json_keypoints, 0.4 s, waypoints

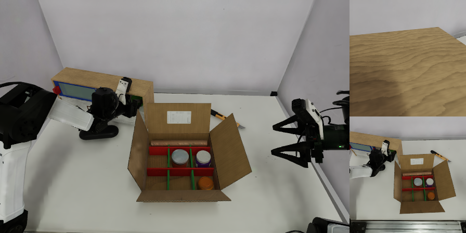R 190 -279 274, 30 85 -42, -94 33 0, 85. L 529 155 123, 85 -46 -24, -48 -88 0, 64. Camera -183 -18 678, 74 0 -67, 2 -100 2
{"right": {"points": [153.4, -381.3, 324.3, 239.6, -296.3, 274.1, 140.3, -261.2, 273.6]}, "left": {"points": [426.9, 210.3, 152.5, 509.2, 117.8, 123.5, 549.3, 192.0, 123.5]}}

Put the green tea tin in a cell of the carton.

{"right": {"points": [153.4, -381.2, 324.5, 239.9, -296.3, 274.4, 140.0, -261.0, 273.7]}, "left": {"points": [432.7, 201.9, 150.9, 513.8, 108.6, 120.4, 555.0, 183.2, 120.7]}}
